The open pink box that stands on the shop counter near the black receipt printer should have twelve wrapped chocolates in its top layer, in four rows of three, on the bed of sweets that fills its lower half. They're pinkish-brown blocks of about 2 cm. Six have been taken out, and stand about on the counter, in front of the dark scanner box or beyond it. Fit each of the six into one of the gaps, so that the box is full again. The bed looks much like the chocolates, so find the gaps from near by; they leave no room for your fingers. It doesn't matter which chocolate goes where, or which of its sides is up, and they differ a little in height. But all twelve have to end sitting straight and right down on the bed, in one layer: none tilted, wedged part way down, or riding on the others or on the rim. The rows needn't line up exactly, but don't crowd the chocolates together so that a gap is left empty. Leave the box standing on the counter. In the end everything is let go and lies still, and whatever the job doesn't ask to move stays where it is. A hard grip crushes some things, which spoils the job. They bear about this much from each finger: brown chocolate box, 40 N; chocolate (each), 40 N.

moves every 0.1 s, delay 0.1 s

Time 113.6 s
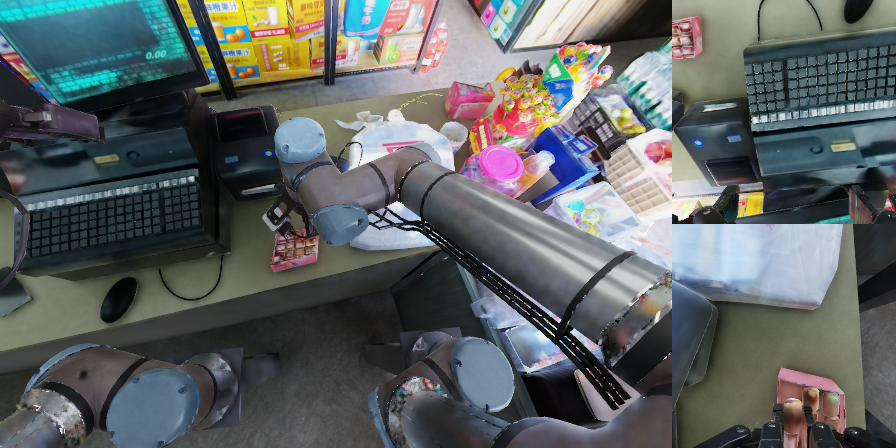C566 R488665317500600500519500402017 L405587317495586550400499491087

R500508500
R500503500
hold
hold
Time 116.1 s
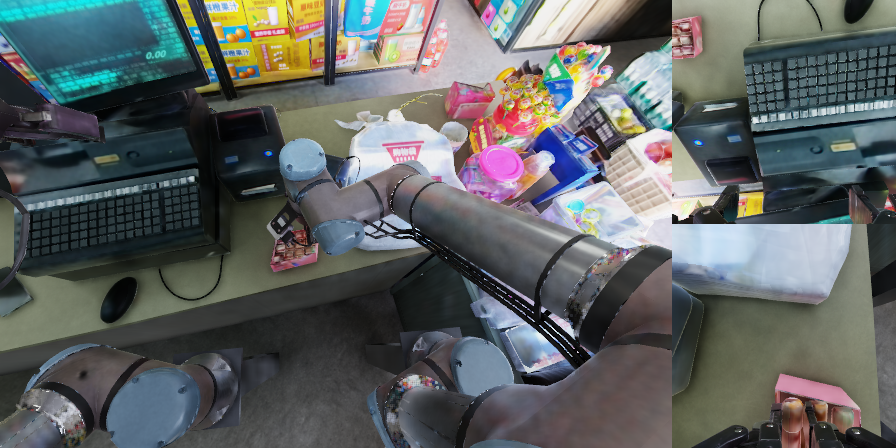C566 R488675317500600500518500402024 L405587317495586550400499491087

hold
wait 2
R500493500
R500487500
R496469497
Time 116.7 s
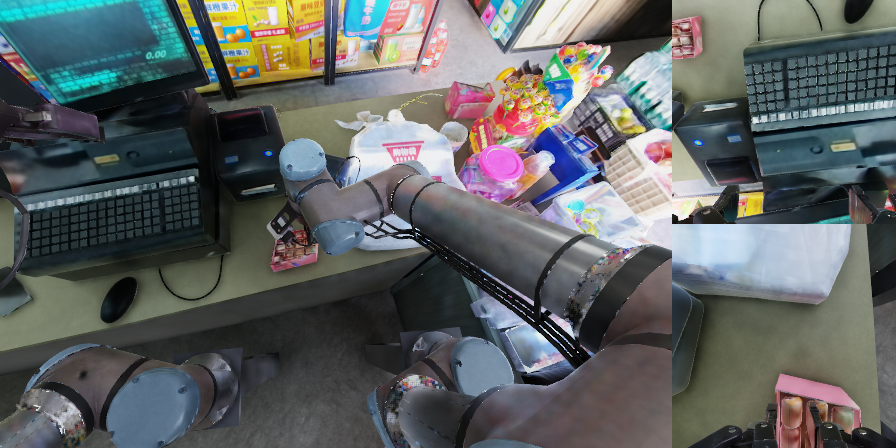C566 R488675316500600500518499402027 L405587317495586550400499491087

R490451496
R472447485501500501517
R456447476501500501517
R449456472501500501526
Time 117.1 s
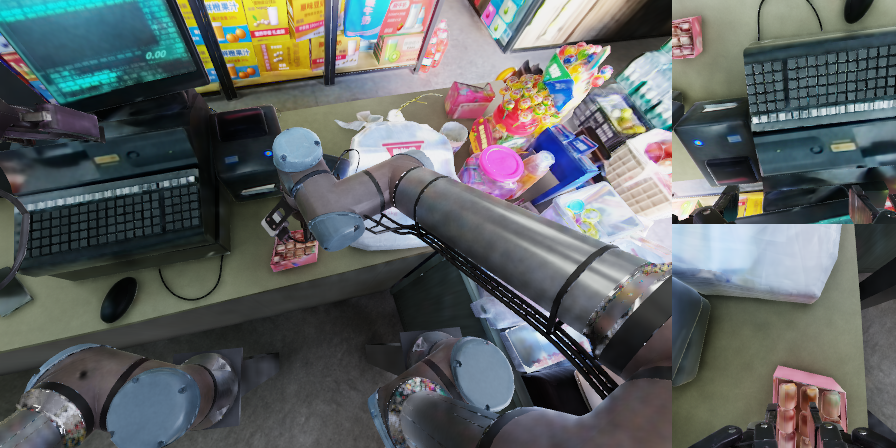C566 R486667315500600499518499402027 L405587317495586550400499491087

R446464470501500500526
R455473475500500500515
R465481480500500500509
R477489487
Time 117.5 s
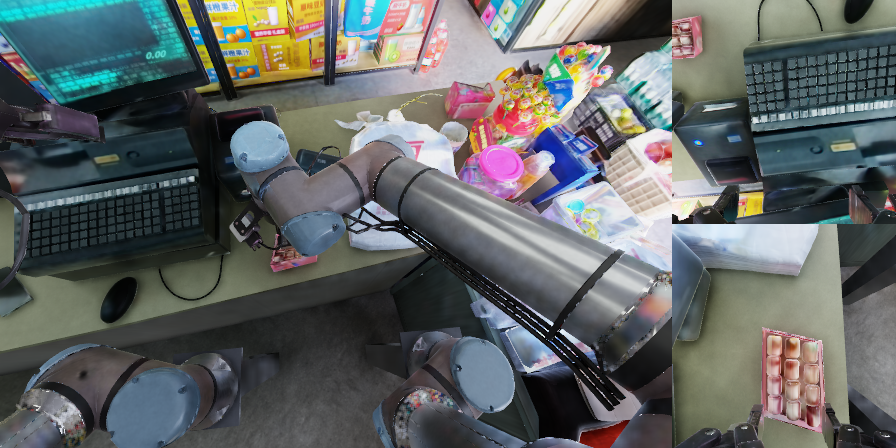C566 R474658308500600500518500402052 L405587317495586550400499491087

R486493493
R493496496
R496497499
R498498500
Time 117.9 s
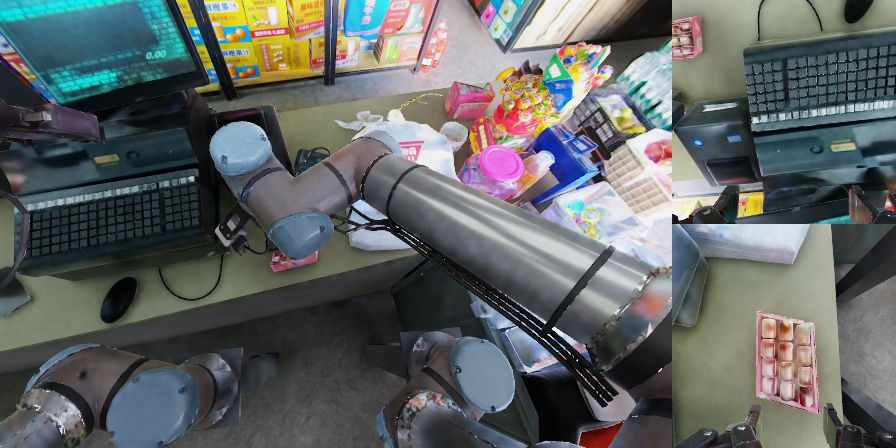C566 R470656306500600500518500402053 L405587317495586550400499491087

R499498500
hold
hold
hold
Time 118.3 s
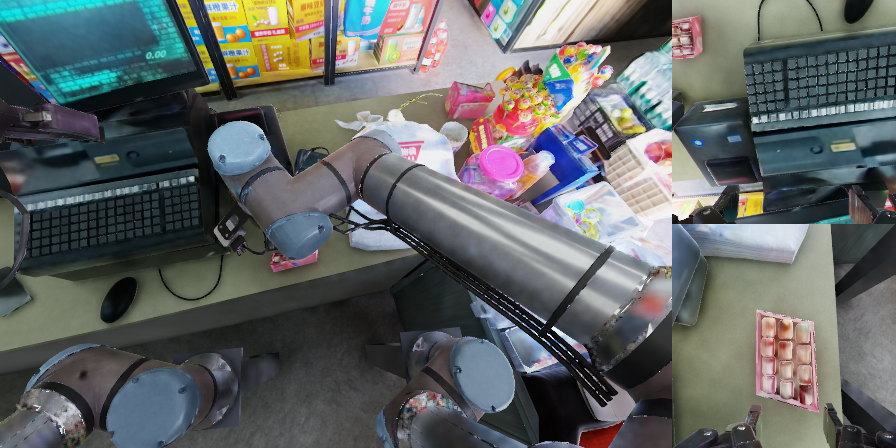C566 R469655306500600500518500402053 L405587317495586550400499491087

hold
hold
hold
hold
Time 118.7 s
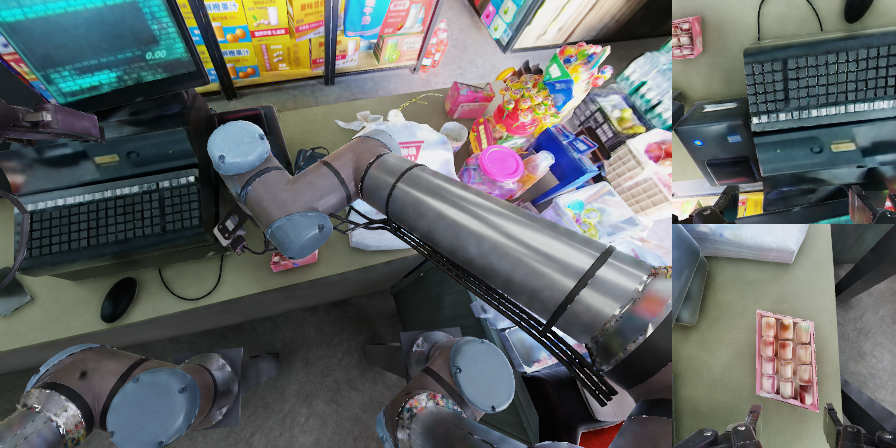C566 R469655306500600500518500402053 L405587317495586550400499491087

hold
hold
hold
hold
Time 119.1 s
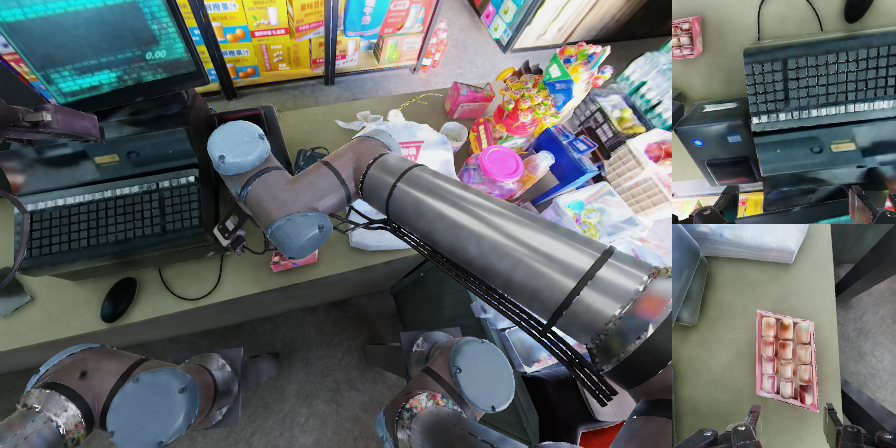C566 R469655306500600500518500402053 L405587317495586550400499491087

done
